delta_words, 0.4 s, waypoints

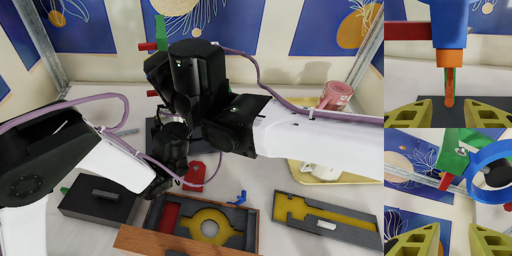R -74 266 435, -45 12 88, 40 91 8, 24. L -68 454 497, -14 5 99, 99 0 14, 27. Camera 606, -1 71 70, 100 1 0

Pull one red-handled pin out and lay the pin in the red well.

R left 19 up 7 away 15 tipnear 2 cw 8 tipleft 22 open 1 L up 2 tipaway 0 close 2
